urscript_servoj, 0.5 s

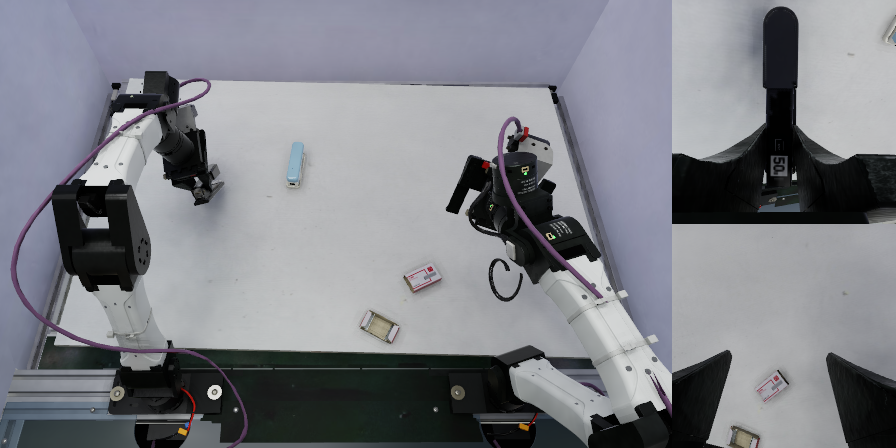R joints 18 56 55 -37 18 29, 286 -255 219, 81 -8 -58, -23 -95 -20, 94. L joints 0 112 96 -60 11 -11, 393 274 110, 24 -18 -95, 16 -96 22, 24. Camera -175 12 948, 49 -1 -87, 0 -100 1
servoj([0.3071, 0.9818, 0.9601, -0.6454, 0.3167, 0.5016]) # right
rq_move(0) # right
servoj([-0.0020, 1.9470, 1.6692, -1.0482, 0.1994, -0.1982]) # left
rq_move(191) # left

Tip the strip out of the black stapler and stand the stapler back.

servoj([-0.0834, 1.9284, 1.7686, -1.3492, 0.2311, -0.4345]) # left
rq_move(255) # left
